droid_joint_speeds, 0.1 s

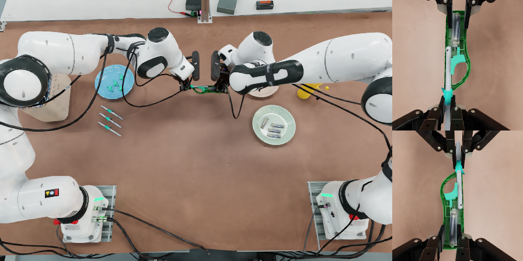R joints 23 33 20 -110 13 156 -61, 493 -41 97, 2 38 -93, 100 -4 0, 22. L joints 10 47 -50 -107 38 141 32, 510 91 87, 0 -24 -97, -100 2 0, 12. Camera -40 44 1050, 33 1 -95, -2 -100 -2

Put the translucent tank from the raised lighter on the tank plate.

[0.01, 0.00, -0.02, 0.01, 0.02, -0.01, -0.01, 0.75, 0.00, 0.00, 0.00, 0.00, 0.00, 0.00, 0.00, 1.00]
